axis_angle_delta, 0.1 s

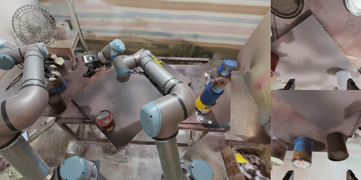R 555 347 286, -2 75 -66, -100 -3 0, 87. L 545 506 283, 10 -70 -71, 99 15 -1, 87. Camera -122 34 1061, 57 -1 -82, 2 -100 3

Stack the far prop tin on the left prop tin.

right position: 3.5 -5.3 4.1; rotation: 0.45 -0.02 -0.89 2.2; gripper: 8.8
left position: 3.7 -5.1 4.4; rotation: 0.25 -0.97 0.04 0.4; gripper: 8.8
